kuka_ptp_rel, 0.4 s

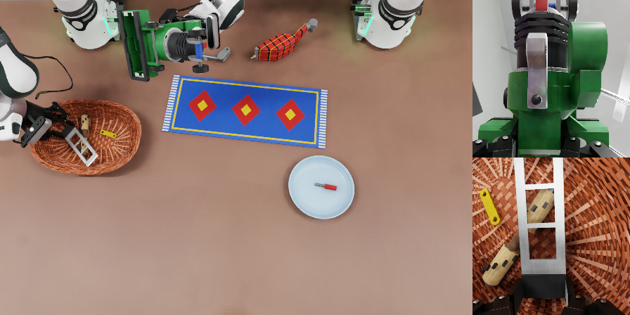R joints -46 15 33 -148 17 148 -72, 393 -554 30, -10 32 -94, 69 -66 -30, 50. L joints -82 45 0 -101 136 75 137, 308 -181 356, 72 -33 61, -66 -7 75, 41. Camera 844 27 1039, -33 -2 -94, -2 100 -2

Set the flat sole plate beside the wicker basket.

R: PTP_REL {A1 -2.33, A2 -9.13, A3 2.96, A4 -0.37, A5 4.70, A6 -8.24, A7 -2.07}
R: GRIP(9.3)
L: GRIP(0.9)
